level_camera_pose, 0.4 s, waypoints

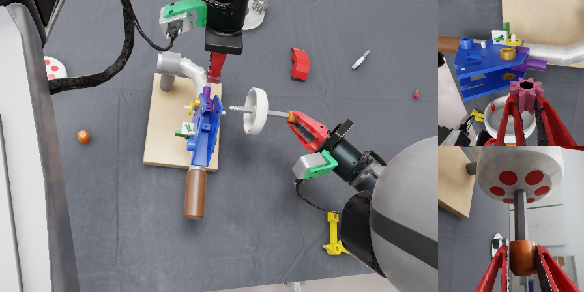R 276 516 252, -68 19 71, 0 -96 26, 20. L 106 451 300, 8 95 -29, 5 28 96, 12. Camera 700, 22 92 33, 97 -24 0
R569629313432519571500404526020 L526613325508595471505528596012

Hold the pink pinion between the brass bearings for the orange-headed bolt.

R567630313433518572502403526000 L527615324508595471505529596000
